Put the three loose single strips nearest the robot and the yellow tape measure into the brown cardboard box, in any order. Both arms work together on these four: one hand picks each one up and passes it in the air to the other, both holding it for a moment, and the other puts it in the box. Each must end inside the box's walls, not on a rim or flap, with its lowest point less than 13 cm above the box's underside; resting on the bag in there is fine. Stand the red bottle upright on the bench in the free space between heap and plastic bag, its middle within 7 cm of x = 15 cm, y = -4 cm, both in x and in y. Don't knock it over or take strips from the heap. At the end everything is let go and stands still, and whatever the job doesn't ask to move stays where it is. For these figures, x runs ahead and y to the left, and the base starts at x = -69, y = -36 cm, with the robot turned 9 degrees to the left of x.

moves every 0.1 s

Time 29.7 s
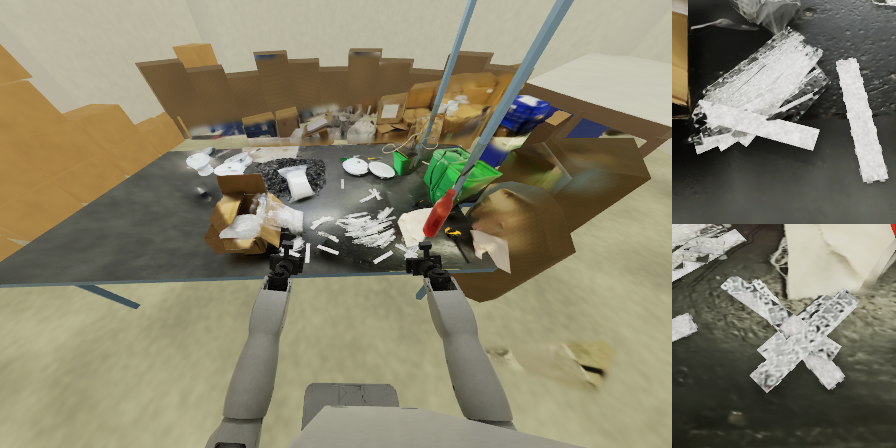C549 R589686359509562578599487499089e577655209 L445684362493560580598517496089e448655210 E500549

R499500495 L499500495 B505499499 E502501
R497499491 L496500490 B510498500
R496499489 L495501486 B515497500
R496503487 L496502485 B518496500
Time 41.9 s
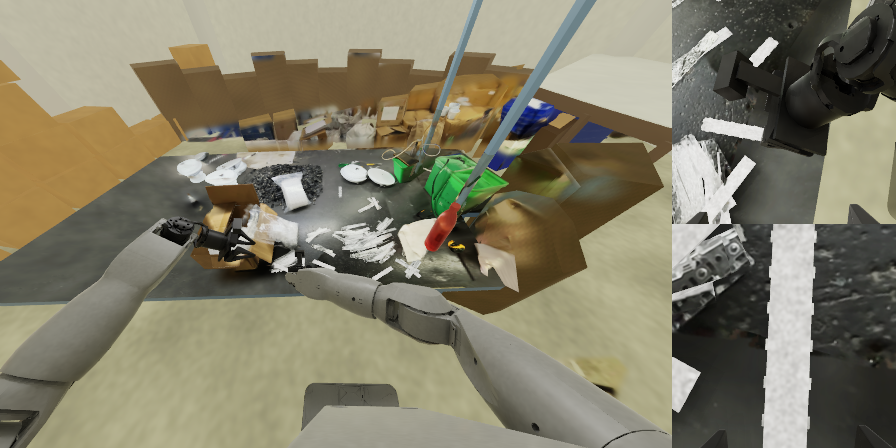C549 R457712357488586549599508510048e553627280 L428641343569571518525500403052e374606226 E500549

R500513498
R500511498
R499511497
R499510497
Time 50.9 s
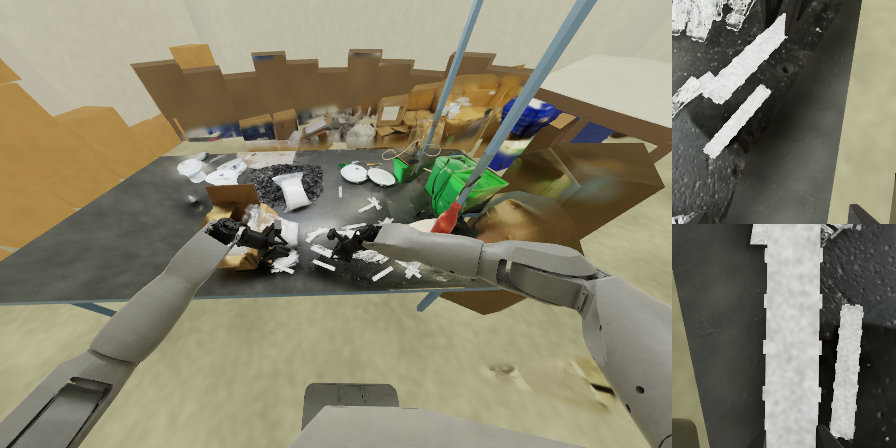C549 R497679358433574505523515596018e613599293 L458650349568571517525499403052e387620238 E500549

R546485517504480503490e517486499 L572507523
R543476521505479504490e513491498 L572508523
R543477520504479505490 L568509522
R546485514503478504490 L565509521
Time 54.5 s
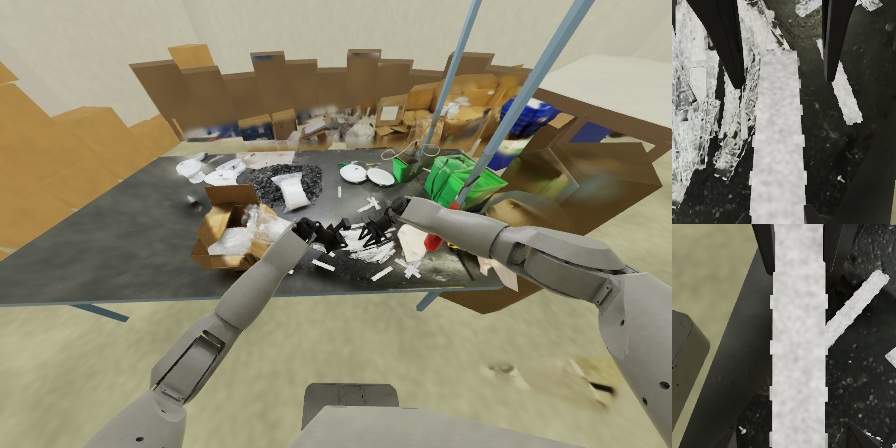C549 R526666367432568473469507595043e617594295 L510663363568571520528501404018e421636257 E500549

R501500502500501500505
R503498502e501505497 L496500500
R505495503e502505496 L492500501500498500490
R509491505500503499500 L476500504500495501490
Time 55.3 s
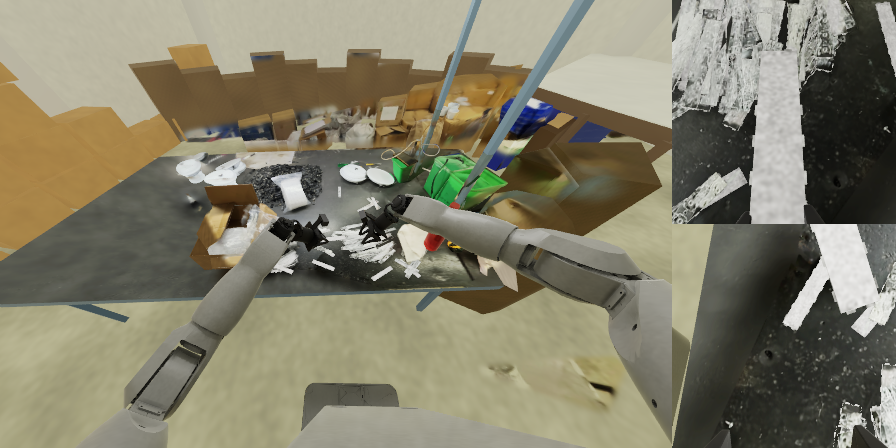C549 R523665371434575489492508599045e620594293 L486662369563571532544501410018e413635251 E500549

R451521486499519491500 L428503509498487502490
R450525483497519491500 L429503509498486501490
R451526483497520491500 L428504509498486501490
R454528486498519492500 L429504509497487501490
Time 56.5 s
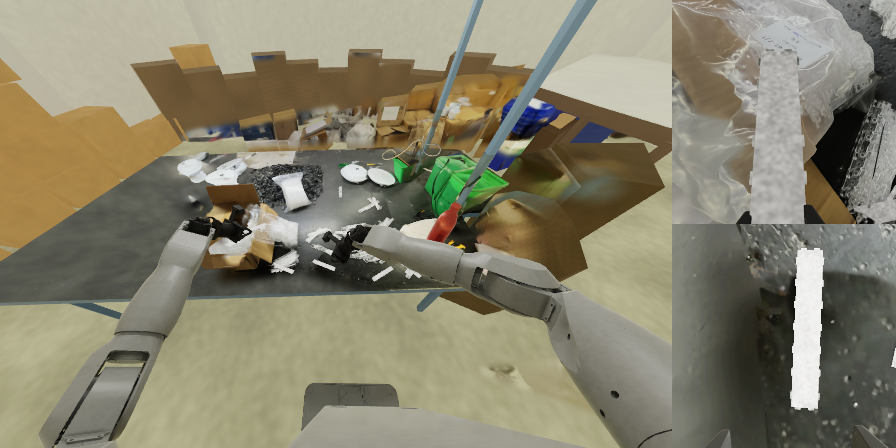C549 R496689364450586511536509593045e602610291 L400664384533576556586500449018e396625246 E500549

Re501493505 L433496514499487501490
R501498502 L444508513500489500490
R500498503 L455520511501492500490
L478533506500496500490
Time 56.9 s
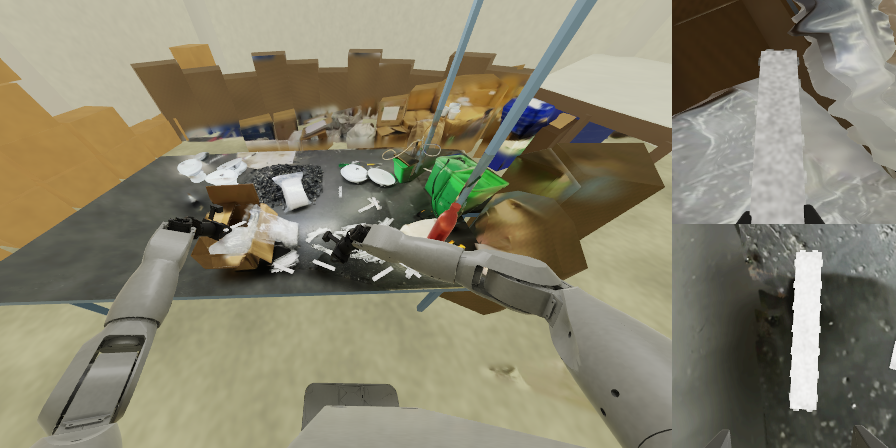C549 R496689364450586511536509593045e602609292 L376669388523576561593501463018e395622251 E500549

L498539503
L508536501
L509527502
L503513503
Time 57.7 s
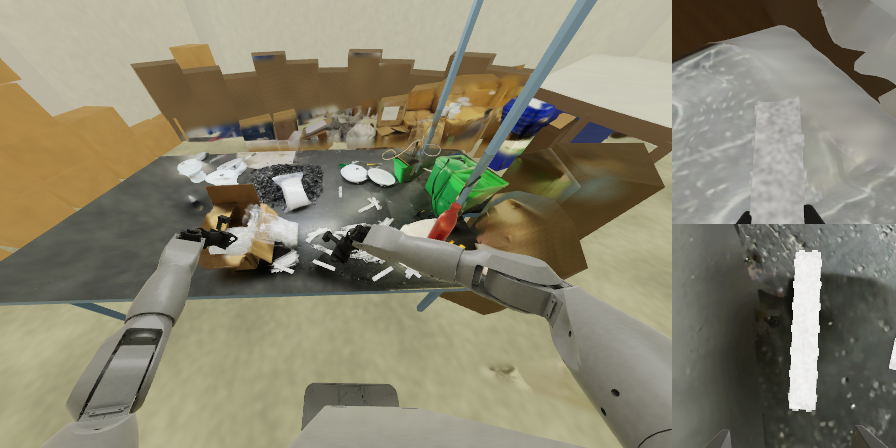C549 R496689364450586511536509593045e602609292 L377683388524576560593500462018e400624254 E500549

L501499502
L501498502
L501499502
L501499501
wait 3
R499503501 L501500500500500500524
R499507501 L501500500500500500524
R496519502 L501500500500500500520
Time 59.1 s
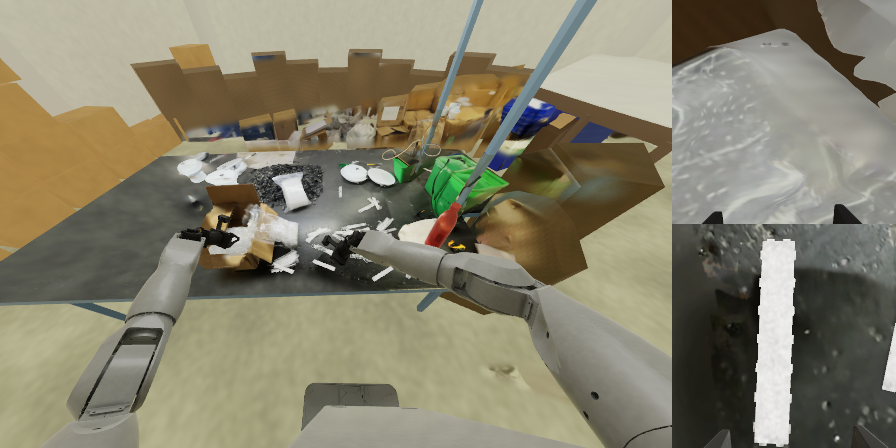C549 R494704369451586513537507593045e593613292 L378682389524577560593500463041e399624254 E500549

R494533495 L499477500
R496524497 L498465500
R498519498 L496456498
R498514497 L513456495501504500500
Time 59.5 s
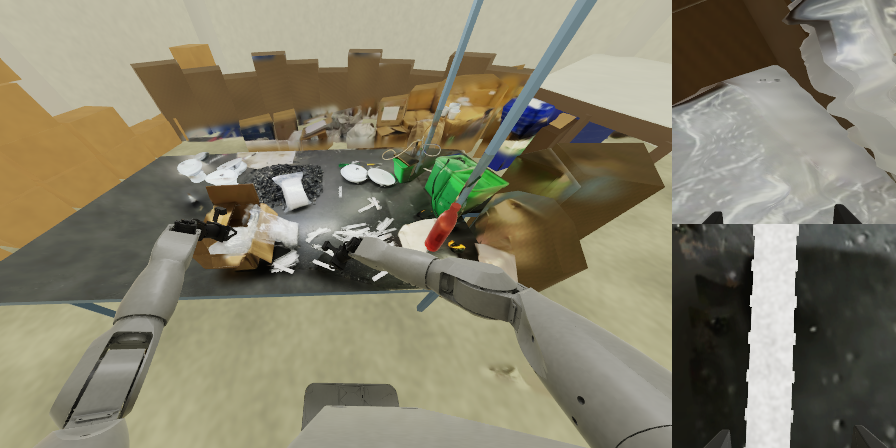C549 R493713369451586513537507593045e587617291 L380669389524576560592500462041e396623252 E500549

R498512497 L530461493501508500500
R498511496e491510493 L546479489500510499500
R498510496e492510492 L553493487500511499500
R497511494 L558501485500512499500
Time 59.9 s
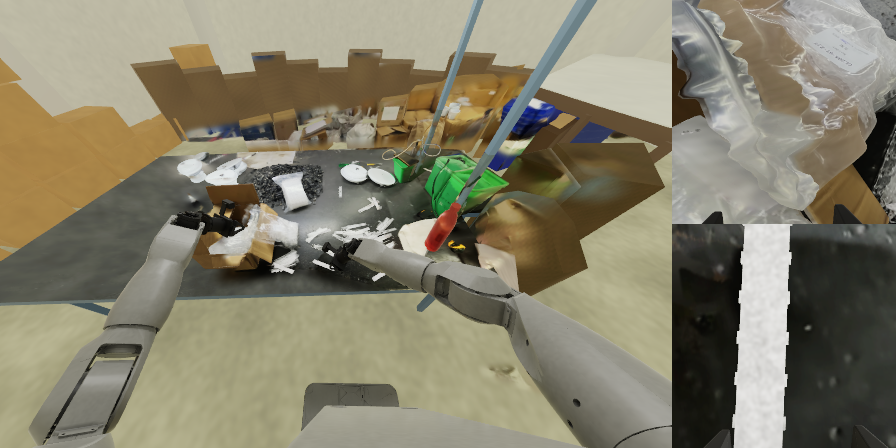C549 R493716369451586513537507593045e584619289 L397659385533575557586501449041e394623247 E500549

R498511494 L557503485500512499500
R498507496 L558500486500512498500
R498505497 L557498487500512498500
R498505497500500499460 L557498488501512499505
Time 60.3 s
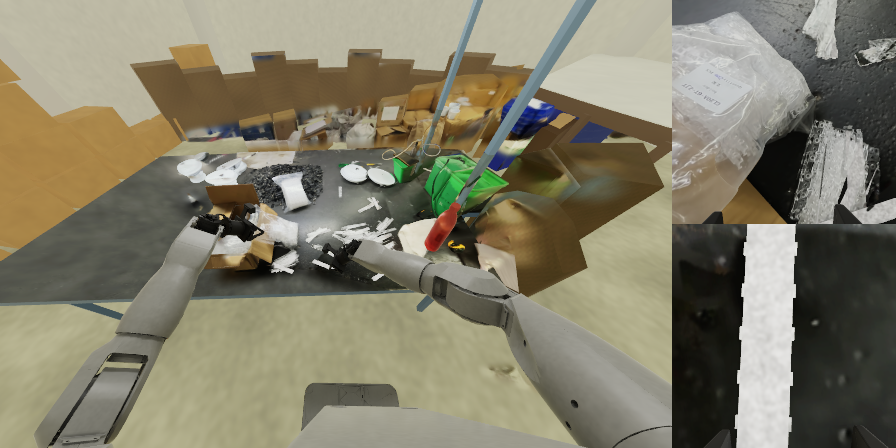C549 R493717369450586513537507592038e583620289 L420659380543575551576500435042e395626244 E500549

R498505497500500499460 L557498488501512499505
R497505493498499500470 L557498487501513499500
R498505495499500500482 L556498488501512499500
R499500495500500499482 L556497490501512499500
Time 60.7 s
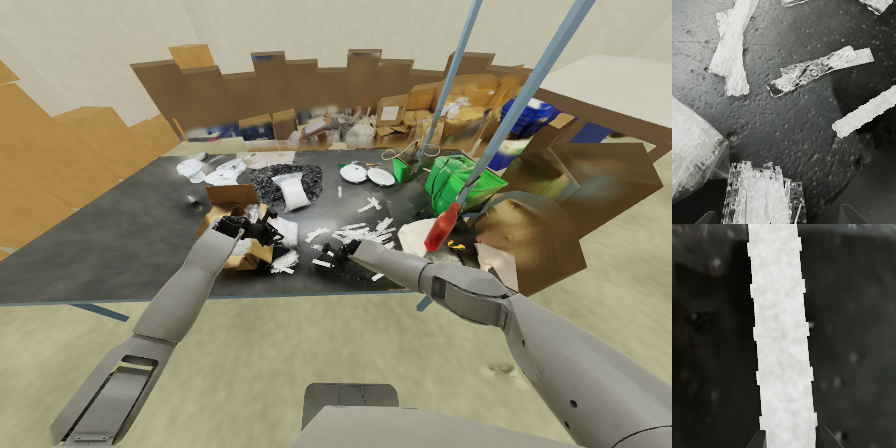C549 R493717369450586513537508592018e583619289 L443660374552574542564499423045e398628244 E500549

R499496495500500499482 L557495490501512498500
R500478494 L557492491502512498500
R503462498 L556492491502512499500
R516446502500494503490 L556493491502512499500
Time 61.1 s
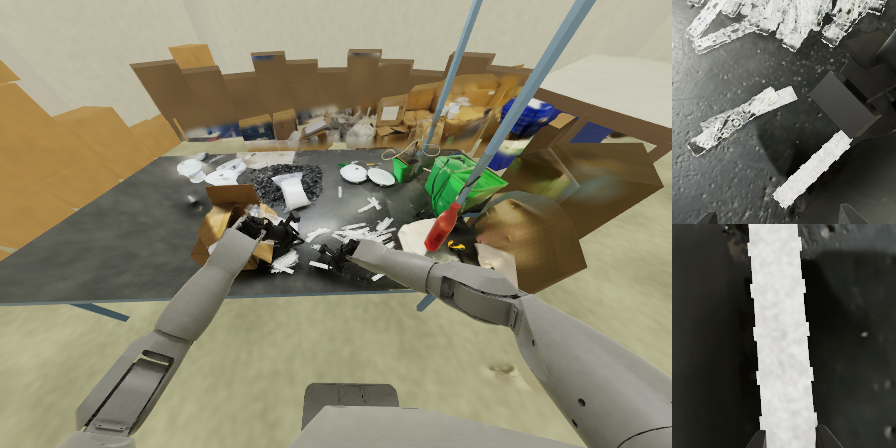C549 R491709364450586509534510594018e590617290 L466660369560573533550498414045e403630247 E500549

R527432509501488506490 L557493492502512498500
R546433513502482508490 L556493492502512498505
R558441513503477510490 L555493492502512499505
R563451510503475511490 L550492493502511499500
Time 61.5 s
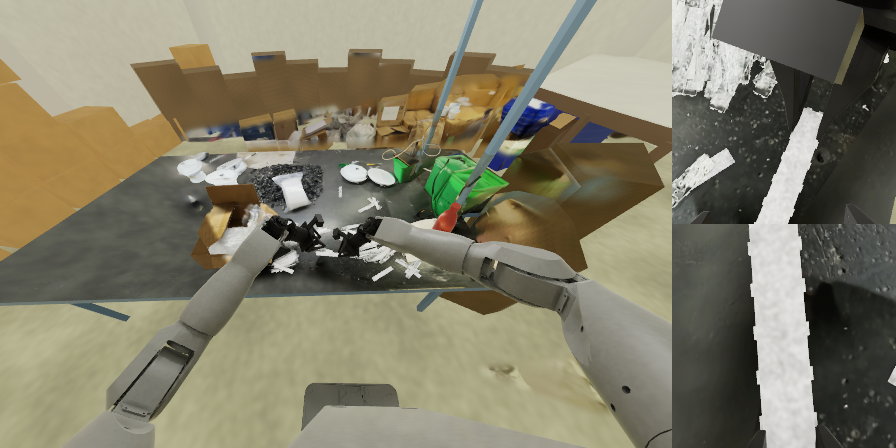C549 R505682366436577493502511599018e608603294 L488660364565572523535498406049e409632252 E500549

R560454509503475511490 L545492494502510499500
R549463507502479509490 L533493496502507499500
R538470506502483507490e512491499 L524494498501505499500
R522482503501490504490e506498498 L514496499501503499500
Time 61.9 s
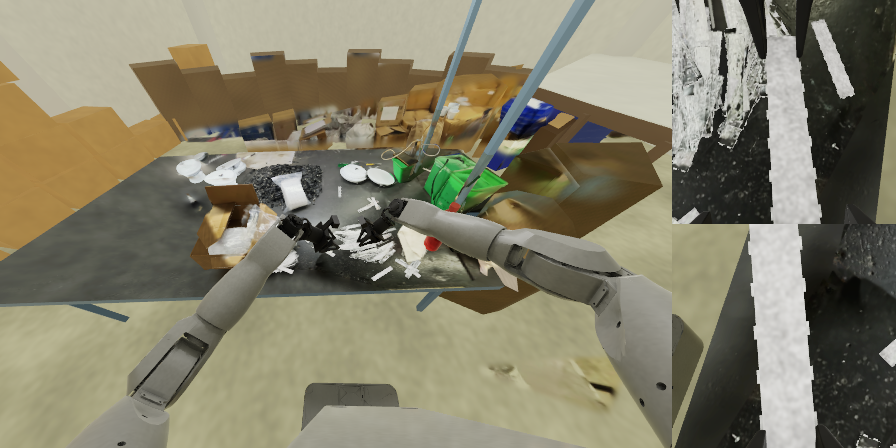C549 R524667368432569476473506596018e617595294 L501658361568571518526499403049e414633256 E500549

R511493501500496502490 L507496501
R505501496 L502498500
R502502497
hold
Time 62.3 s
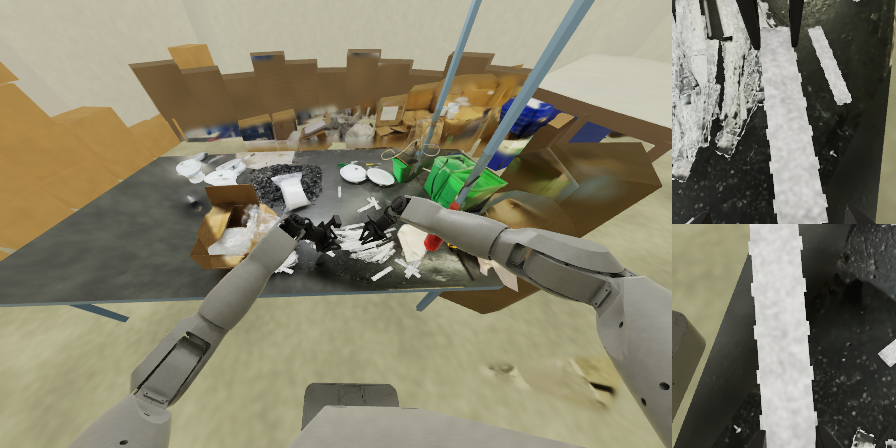C549 R526666368432568474470506595018e617595294 L502658361569571518525500403049e415633256 E500549

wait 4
L503502500500498500500
L506504500501496501500
L514510499501495501500
L519517498501494500500
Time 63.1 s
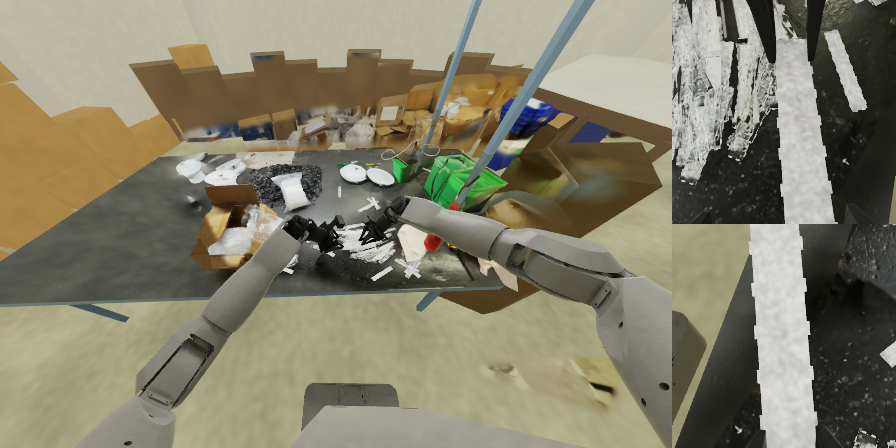C549 R526666368432568474470506595018e617595294 L505659363566571524531503405049e417635256 E500549

L516516499500496500500
L512512498
L504506500499500500460
L499501502500500500460
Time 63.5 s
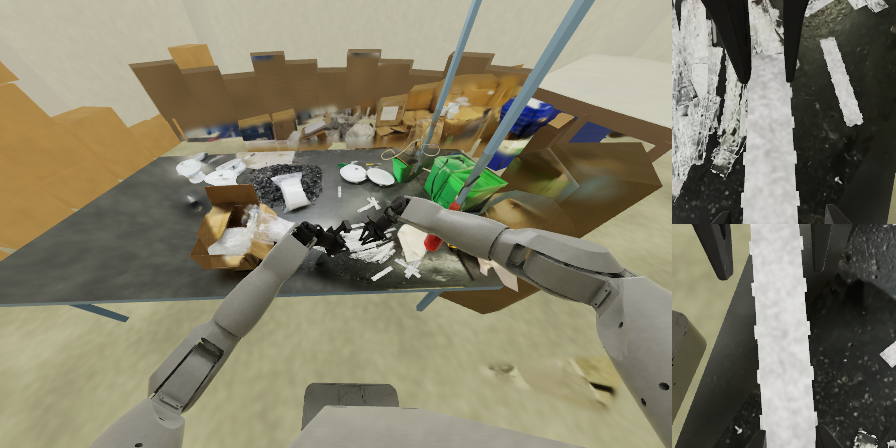C549 R526666367432568474470506595018e617595294 L510663361566571525532502405027e421638254 E500549

L498500502500500500465
L498500502500500500482
L498500502500500500482
L498500501500500500482
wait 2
R500500500500500500528
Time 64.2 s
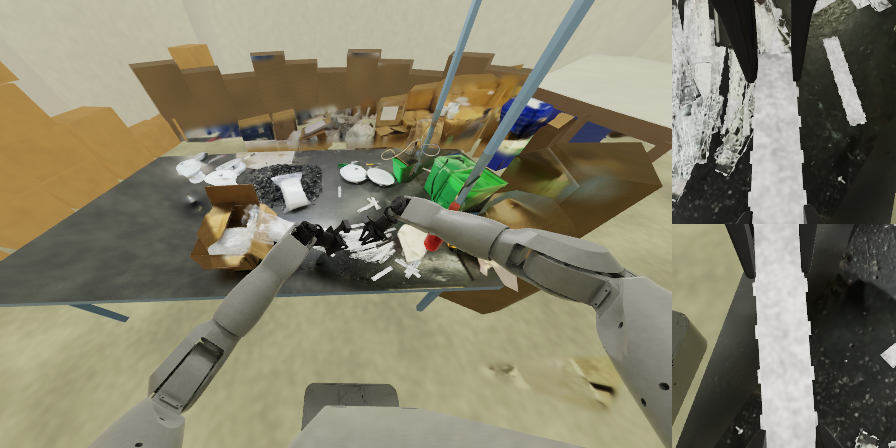C549 R525666367432568474470506595020e617595294 L510663362566571525532503405019e421638254 E500549

R500499500500500500528
R500500500500500500523
R500500501
R503497502 L496499501
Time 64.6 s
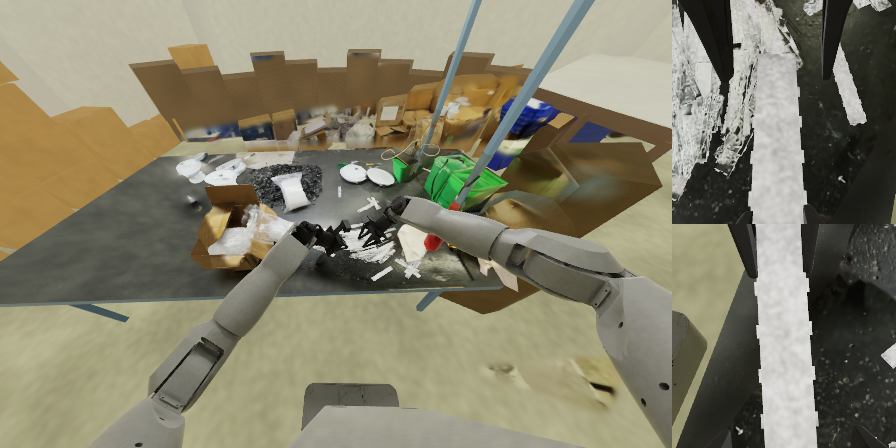C549 R525666367432568474470506595045e617595294 L510663362566571525532502405018e421638254 E500549

R505495502 L492499502500498500490
R516489505501499500500 L476500505500495501490
R528484508501499499500 L462501506499493501490
R547497505502494494500 L442505508499489502490
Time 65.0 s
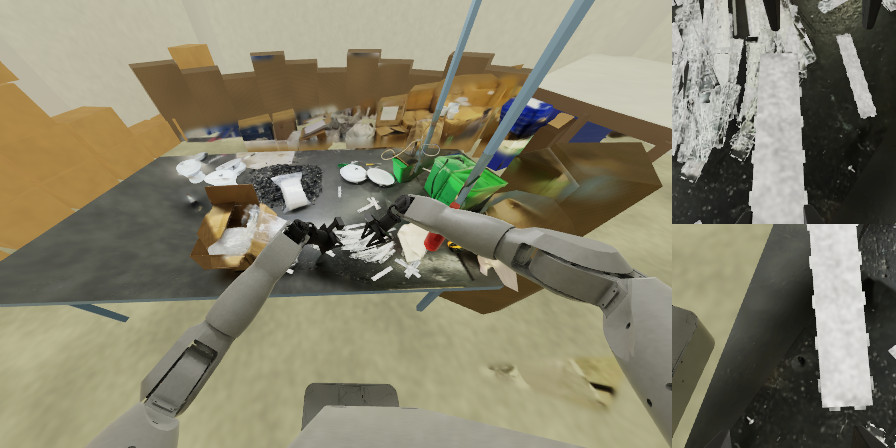C549 R531664367433569471466507594045e620593293 L501661365565570529538502408019e418637252 E500549

R561511503505490489500 L428506512499487502490
R565525499506489487500 L426506508497487501490
R563528496506488488500 L428507507497487502490
R557532495505488489500 L428507508497487502490
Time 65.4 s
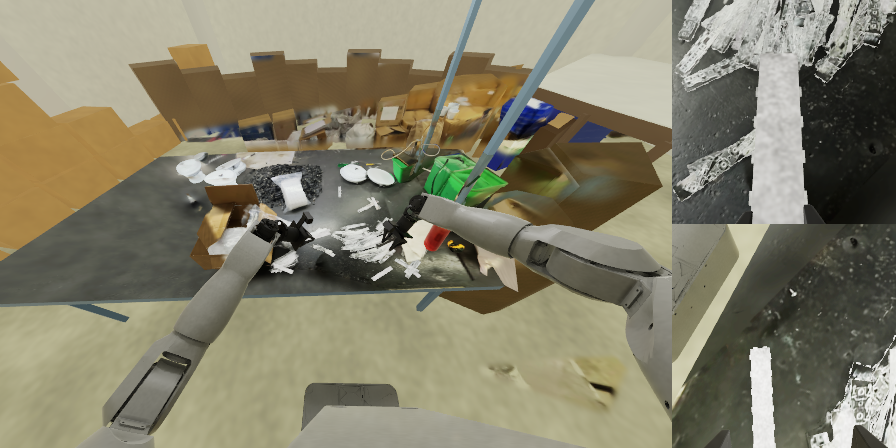C549 R556674366451581468451506587045e625590292 L471661371558571540555502416019e408634246 E500549

R553534495505489489500e505511491 L427507508497487501490
R531532498503494493500e496519492 L426506509498487501490
R511534497 L427506508498487501490
R503528495 L428506508497487501490
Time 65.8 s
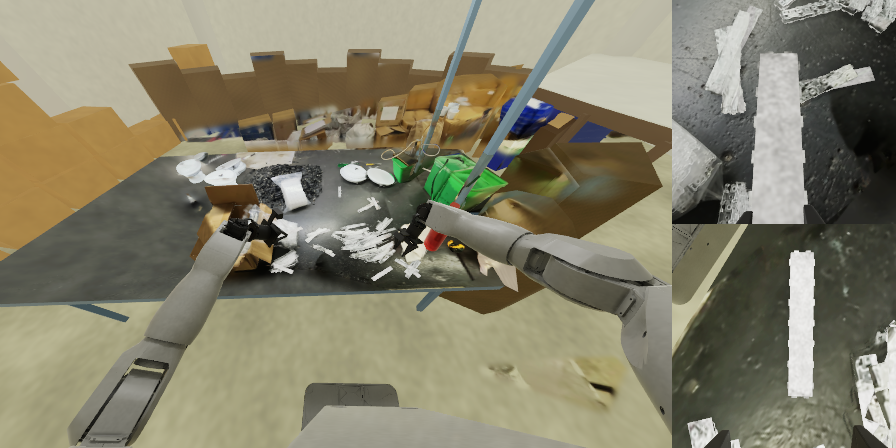C549 R569686365461586468446507584045e624595290 L442661376549573548569501428019e401631243 E500549

R496516496 L428505508497487501490
R494504500 L427504509498487502490
R498499503 L426503510498487502490
R500498503e499506498 L427503510498487501490
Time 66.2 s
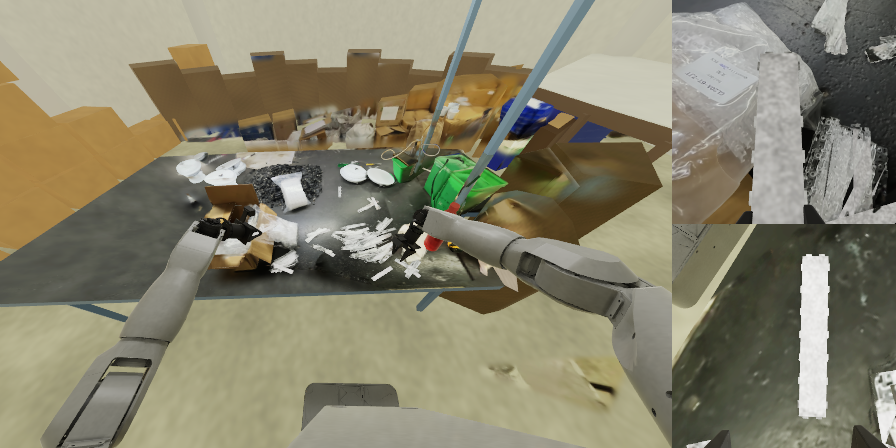C549 R568689364461586466446508583045e622598289 L412663380538575554581500442019e396627243 E500549

R500498503e499506497 L428501512498487501490
L429498513499487501490
R501504497 L430497513500488501490
L441510511500490500490
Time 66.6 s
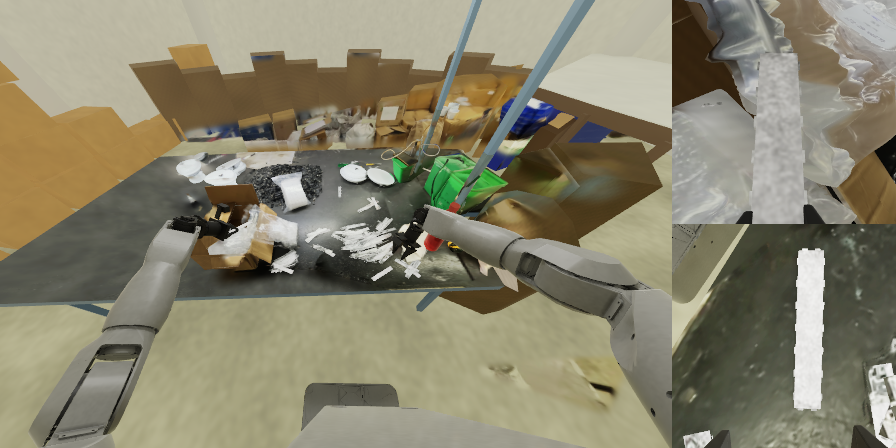C549 R568689364462586467445508583045e622598289 L384664386528576559590500457019e394623248 E500549

R499497503 L451523509499491500490
R499497502 L474534505499495500490
L496541502
L507538500
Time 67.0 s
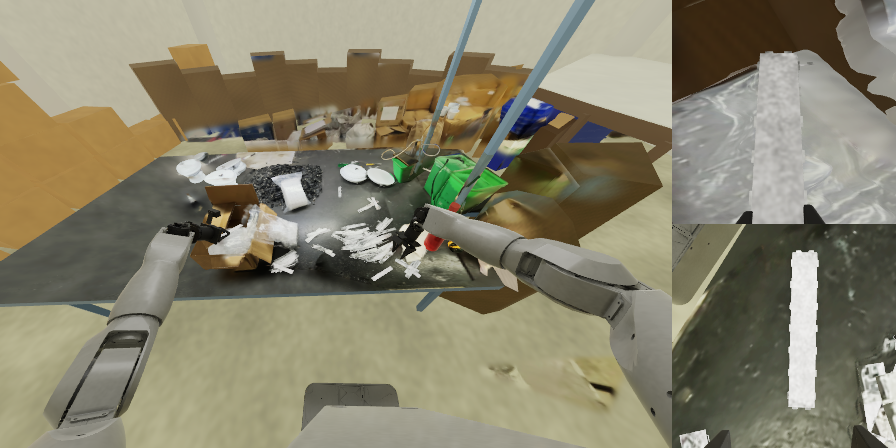C549 R568688365461586467446507584045e622598289 L373675388524576560593500463019e396622253 E500549

L508530500
L502517501
L501508502
L500502502
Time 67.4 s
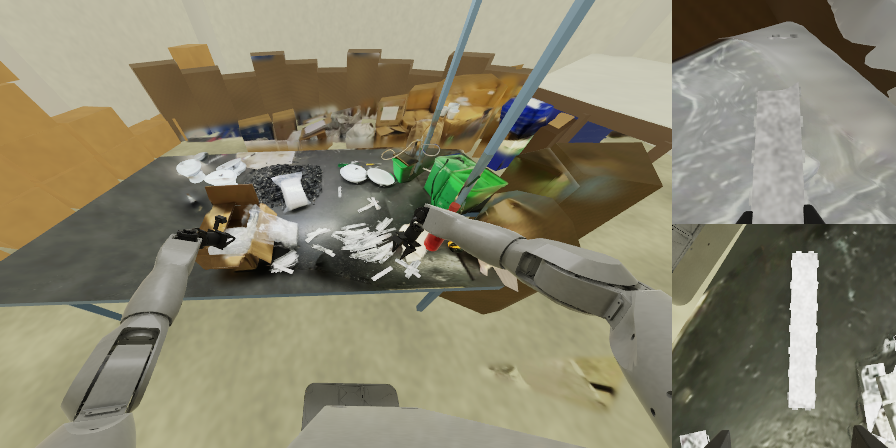C549 R568688365461586467446507584045e622598289 L375683387525576560593499462019e399623254 E500549

hold
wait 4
R499504500 L500500500500500500524
R499507499 L500500500500500500524
R495520498 L500500500500500500520
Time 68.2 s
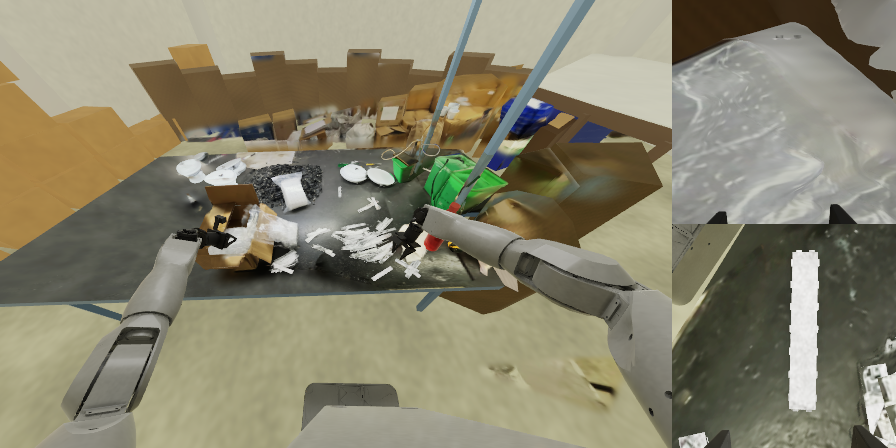C549 R568690365461586467446507584045e621600289 L375682387525576560593500462039e399623254 E500549

R493530497500498500500
R490539495 L500497500
R488543494 L500495500
R490538495 L500486500
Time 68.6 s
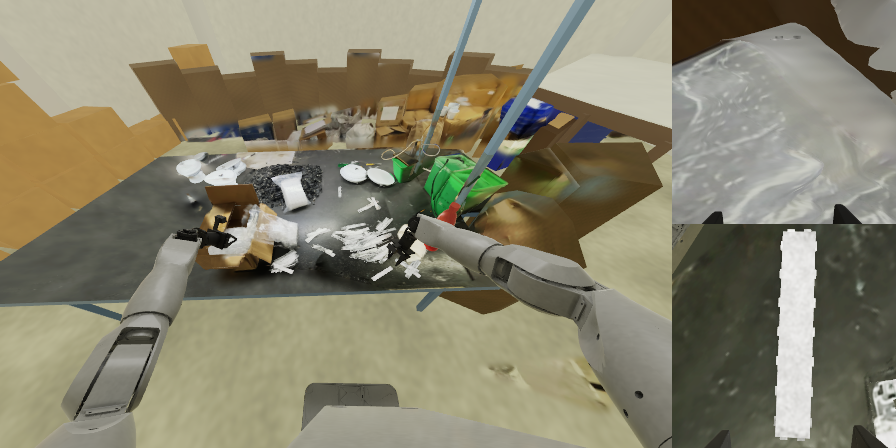C549 R565704364462586467445507583045e612606290 L375682388525577560593499462041e398623254 E500549

R494532497 L500479499
R497523499 L500464499
R499518500 L499456497
R499513500 L518459494500504500500
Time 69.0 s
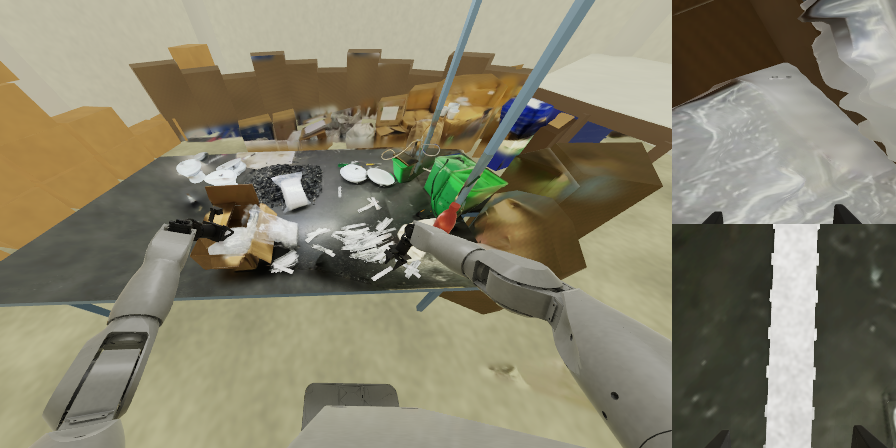C549 R565713364462586467445508583045e603610291 L376668388524576560593500462041e395622251 E500549

R498511500 L535466491501508500500
R498509500 L550483488500511499500
R499509499 L557498486499512499500
R499508499 L560503485499512499500
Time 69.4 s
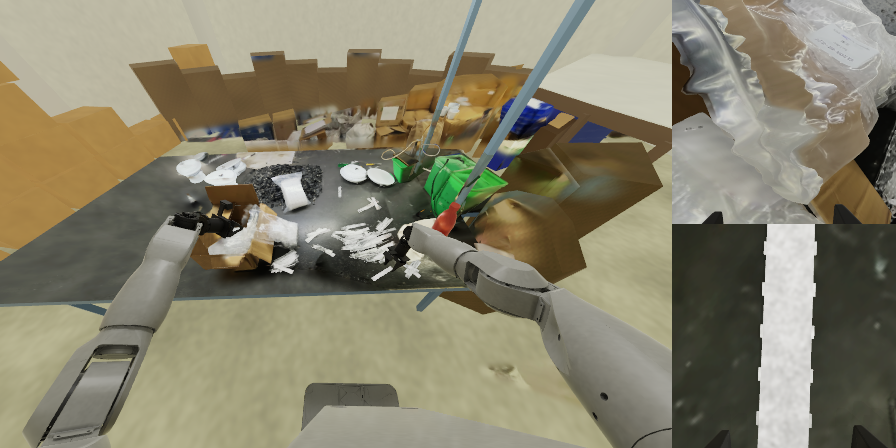C549 R564717364461586467445507583045e598612291 L395659385533576557586501449041e393622247 E500549

R500508499 L559504485500512499500
R499506499 L561502486500512498500
R499506500 L561501487500512498500
R499506500501500499460 L560501487500512498505
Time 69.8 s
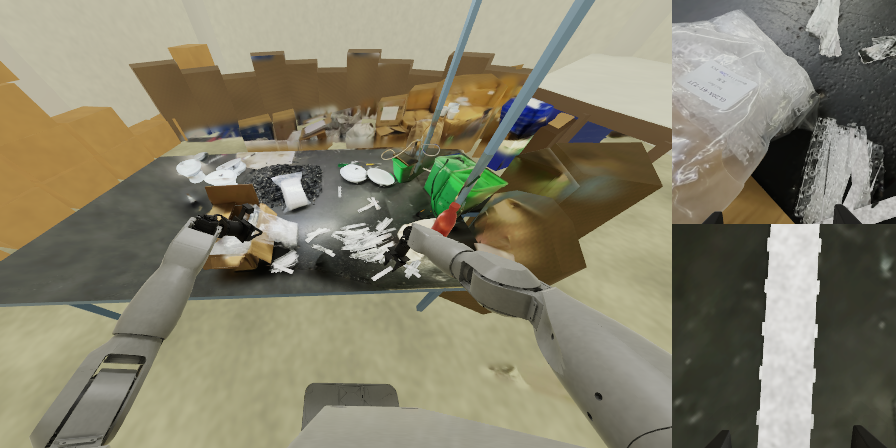C549 R564717365461586466444507582037e596613292 L419659380543575551576500435042e395625244 E500549

R499506499501500499460 L559500487500512499505
R501505497500500499470 L559500487500512499500
R500506498501500500482 L559500488501512499500
R500501498501500500482 L559498489501512499500
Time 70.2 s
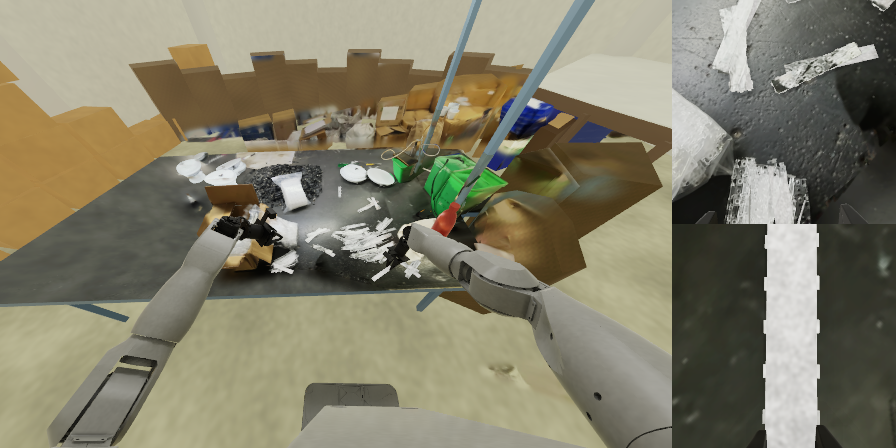C549 R564717364462586466444508582018e596613291 L442661374552574543565499424045e398628244 E500549

R500496499501500500482 L560496489501513498500
R500479498 L559494490501512498500
R502461500 L558494491501512499500
R497443503499503502490 L559495490501512499500
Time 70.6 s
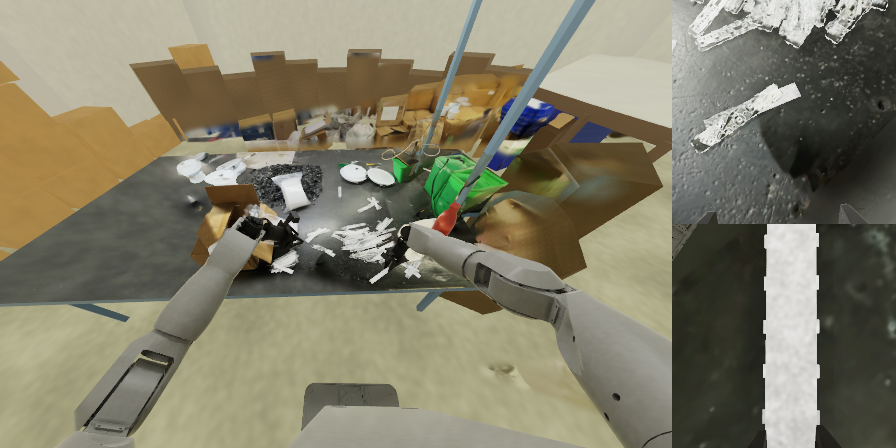C549 R560710360462585464443510582018e606610290 L465660369559574533550499414045e403630247 E500549

R488429511500507505490e542475497 L559494491502512498500
R467432513499510509490e526482499 L558494491502512498505
R451442507496511511490 L558495490501512499505
R443452503495511511490 L552494491501511499500
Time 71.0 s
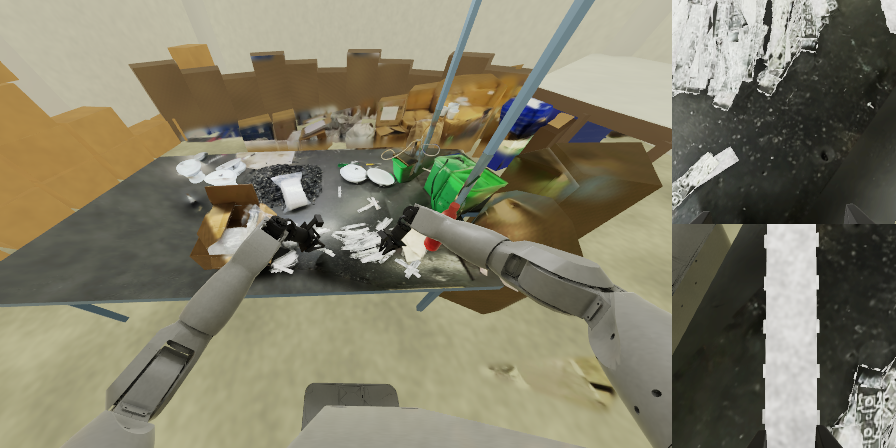C549 R547683366447579469456506590018e616602290 L488660364565572524535499406049e409632252 E500549

R440454502495512512490 L547493493501509498500
R451462503496510510490 L535495496501507499500
R461469503497508508490 L526496497501505499500
R476483501498505505490 L516497498500503499500
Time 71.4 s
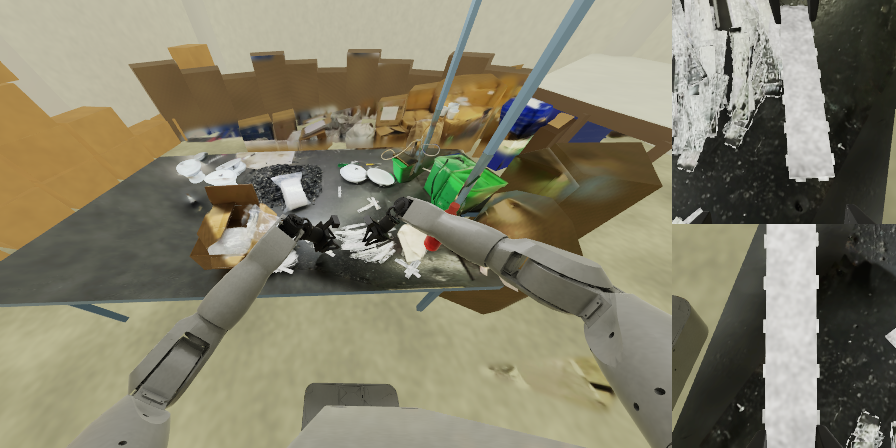C549 R528668368433569473468505595018e616602291 L501658362568571519527500404049e414633256 E500549

R488493498499502502490 L509499498500502500500
R495499499 L504499498
L502499499
hold
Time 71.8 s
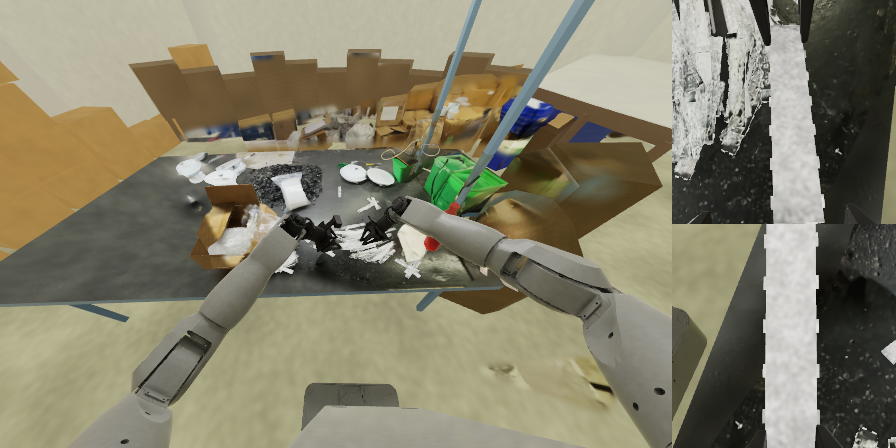C549 R526667368432568474469506595018e615602291 L502658362568571518526500403049e415633257 E500549

hold
hold
L501499498
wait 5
L503503499500499500500
L507505499501498500500
L514510500501498499500
L519516499500498499500
L516515499
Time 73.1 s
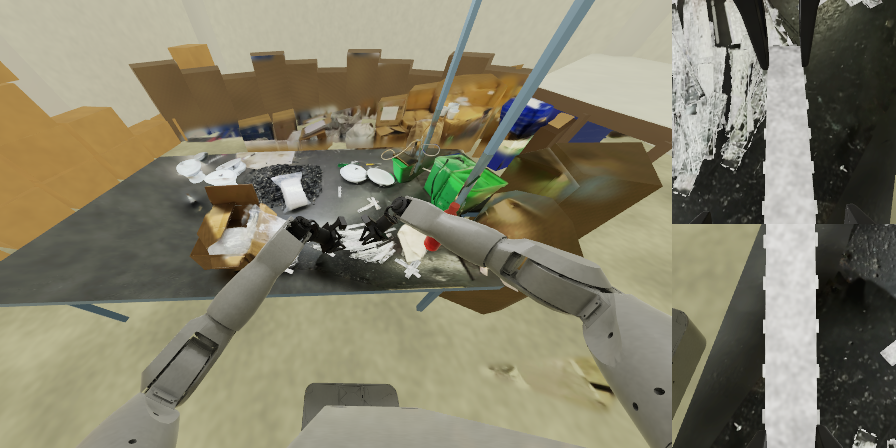C549 R526667368432568474469506595018e615602291 L508661363568570521528502404049e419635257 E500549

L511511500
L503505501500500500460
L499502502500499500460
L499501501500499500465
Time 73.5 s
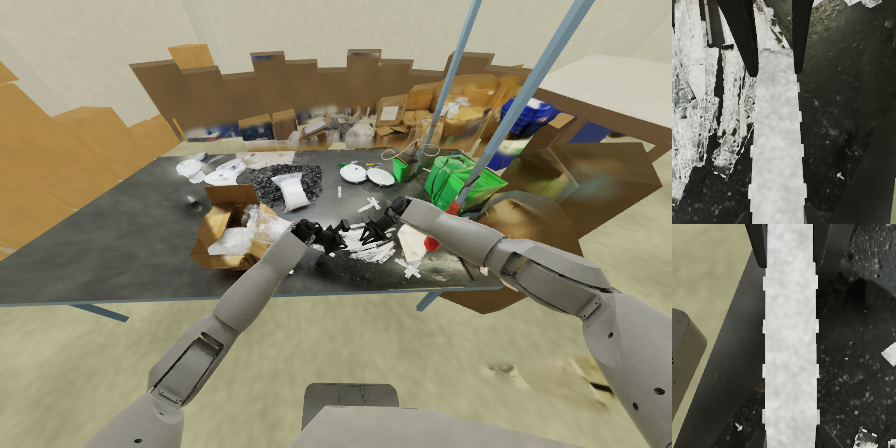C549 R526667368432568474469506595018e615602291 L510663362568571521528502404018e421636257 E500549

L500501500500500500482
L500501500500500500482
L499501500500500500482
L500500500
hold
R501499500500500500528
R500499500500500500528
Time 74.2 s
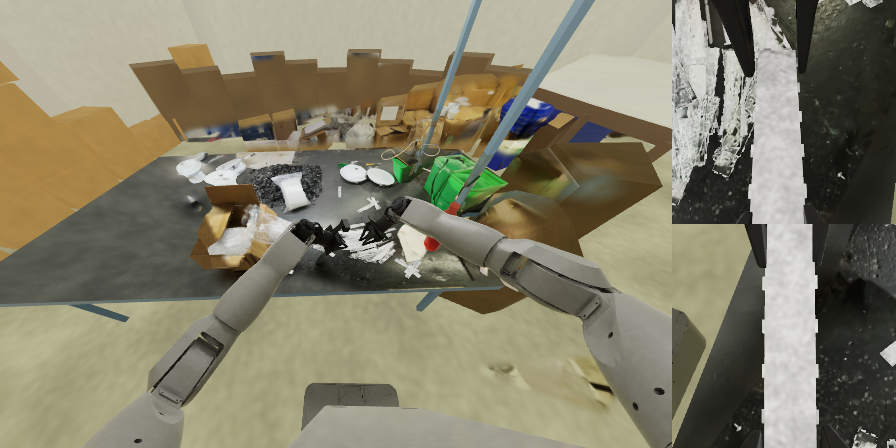C549 R526667368432568474469505595031e615602291 L510663362568571521528502404018e421636257 E500549

R501499500500500500523
R501499500500500500505
R503497501 L496500501500499500490
R506495502 L491500502
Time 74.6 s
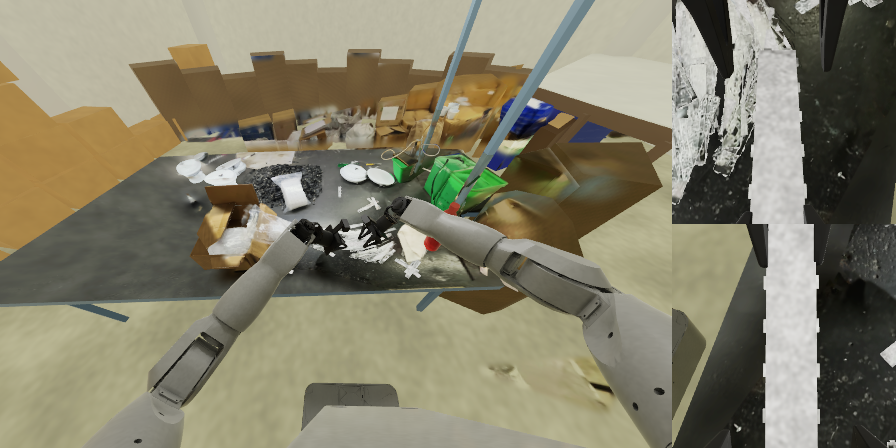C549 R526667368432568474469506595045e616602290 L509663363568570521528502404018e420636256 E500549

R517487505 L476500504499495500490
R529481506500502500500 L462501506499493501490
R548488503500507499506 L442502508499489501490
R541495502501506498506 L457503505500492502490
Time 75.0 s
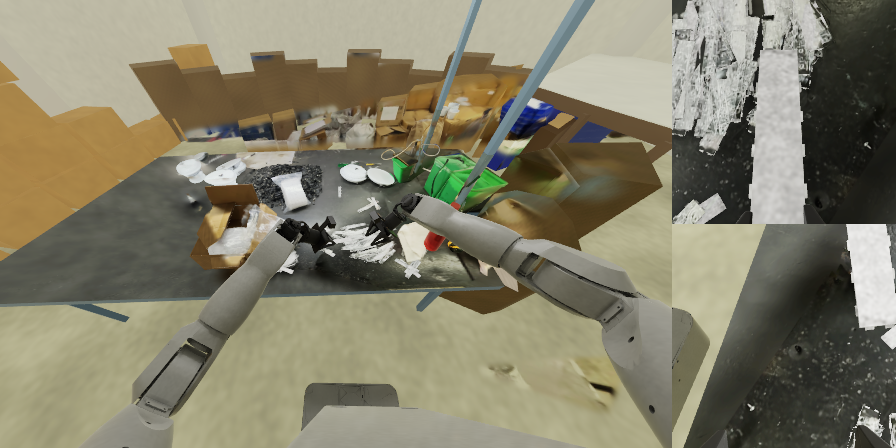C549 R536662368431568476472506596049e623600288 L493663367565571528539501408018e415636253 E500549

R549504495500507498500 L454504503499492502490
R531502495500505499500 L474503500498496501490
R537507488500507498506 L460501503498493500490
R532507493500507498506 L467500505499494501490
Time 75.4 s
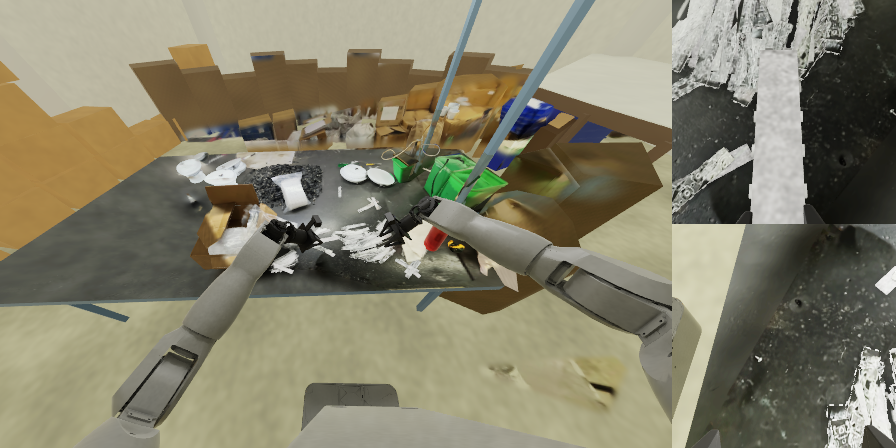C549 R549663366430570483481505598054e633598281 L481663368562571532546500411018e410634249 E500549

R546508487499508498500 L451500506499491501490
R536506493500506499500 L467503503499494501490
R548508488500508498506e530489476 L456504504499492501490
R562511486500512497506e537485468 L439503507499489501490
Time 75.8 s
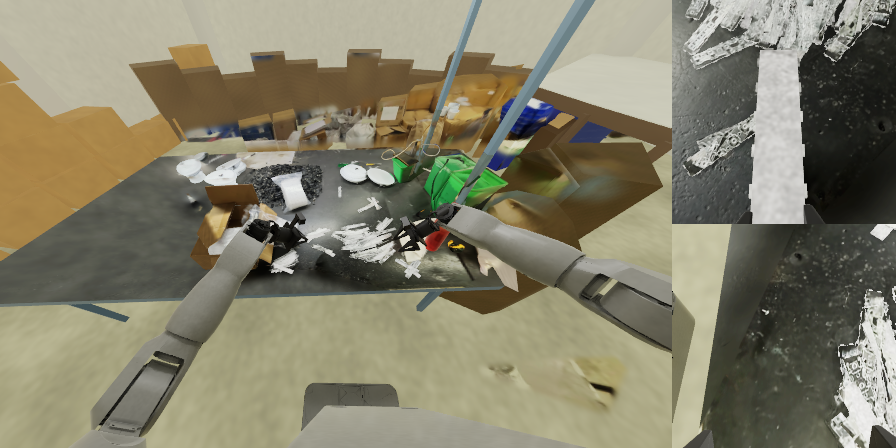C549 R564666362430571491491505600060e644596271 L465662371559571538555500416018e405632246 E500549

R572512480500513497509 L424502510498486501490
R583514482500515496507 L418503511498485503490
R582515482500514496509 L424501510498486502490
R575515483500513497506 L428501508498487501490
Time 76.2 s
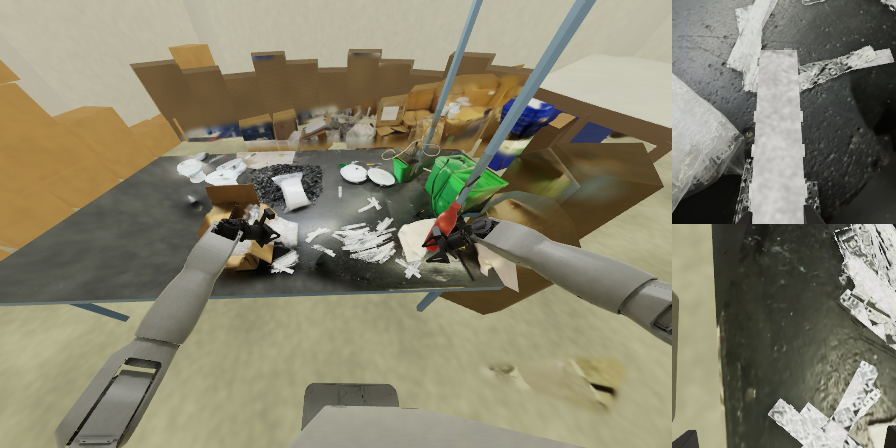C549 R594671355433574504511504599071e657590256 L434662377548573548571500429018e399629243 E500549

R572514487500513498508 L426502509498487501490
R571516488500513498506 L424502510498486502490
R574519492500514497507 L424500511498486502490
R574520494500513497505 L426497511499486501490
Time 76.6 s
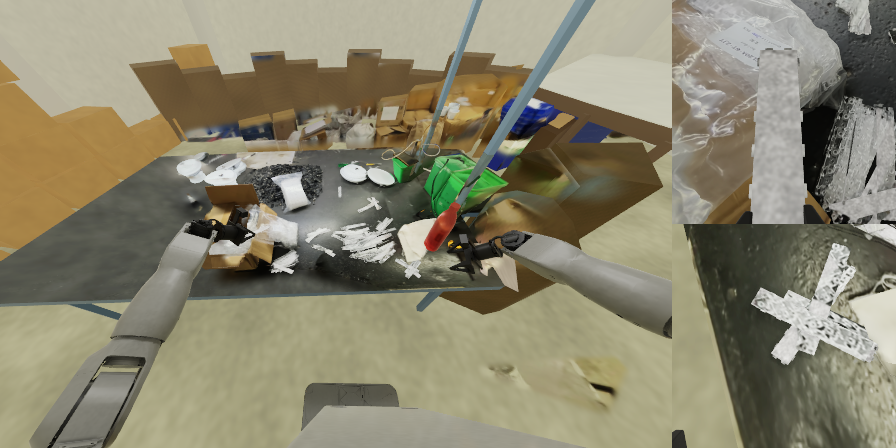C549 R620678352436575516529504596080e663588247 L404665380537576554583499444018e394625243 E500549

R573522499500513497506 L427494513500486501490
R570523503501513497500 L428495513500487501490
R566524505501513497505 L438506512500489501490
R561524506500512498500 L446516511500490501490
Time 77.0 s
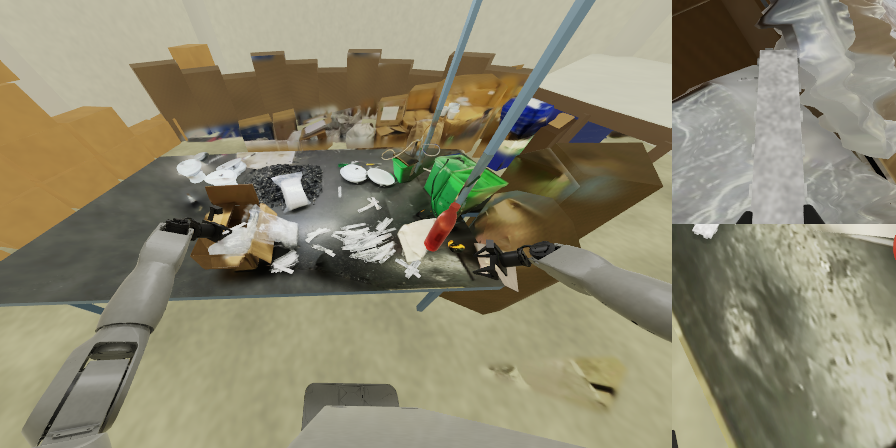C549 R650687353444578528546501589086e663589245 L377666385527576559591499460018e393621248 E500549

R544520506500509499500 L471528507500495501490
R532516506500506499500 L492537503
R517509505500503500500 L506535502
R508505504501502500500 L507528502
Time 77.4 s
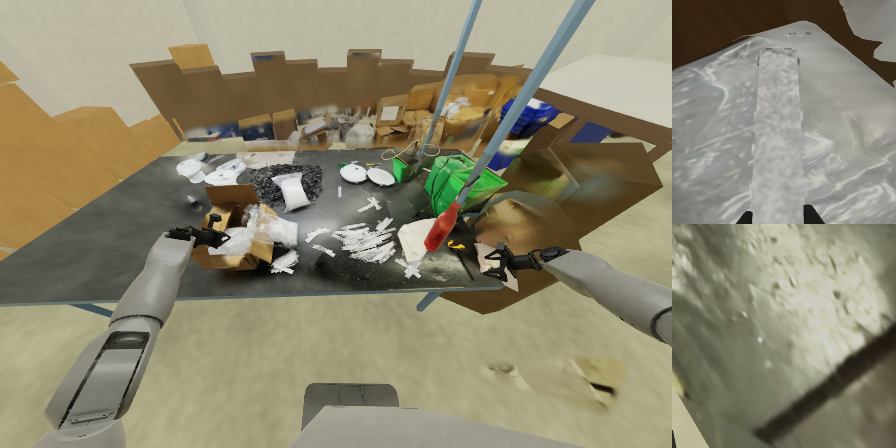C549 R663692354448579533554500584087e659593248 L372680385525577559592500462018e396622252 E500549

R501501502 L501515502
L499504504
L498499503
L498498502
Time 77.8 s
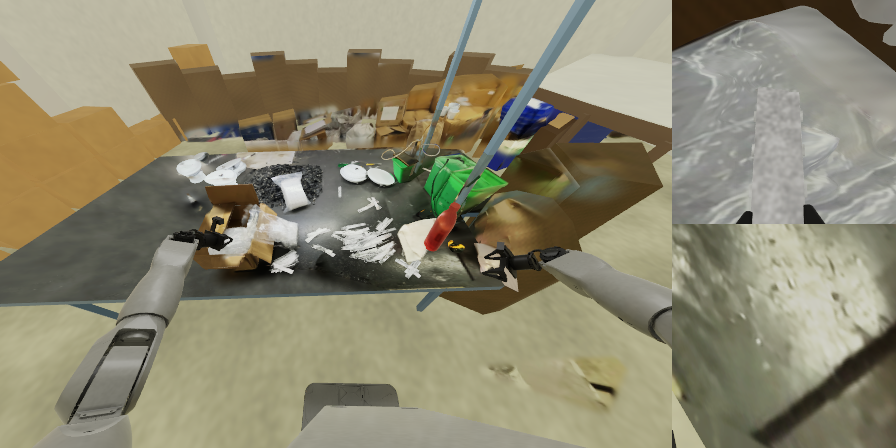C549 R663692354448579533554500584087e659594249 L372683386525577559593500462018e397623254 E500549

L499498501
L499498501
L499498501
L499498501
hold
L498499496 B506499500
L497499491 B511498500
L497501487 B515497500
L495503484 B518496500
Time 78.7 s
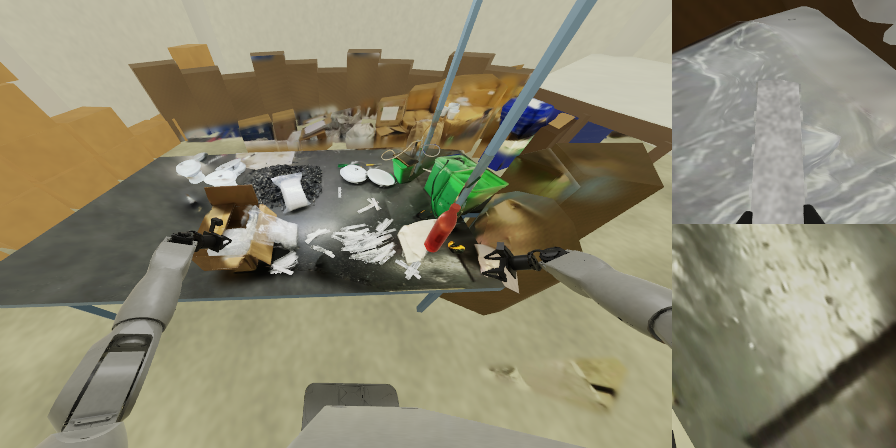C549 R660692352448578534555500584087e656593247 L369682384525576560592501461018e393622251 E500549

L496502485 B519495500
L497502485 B519495500
L497502485 B519495500
L497502485 B519495500
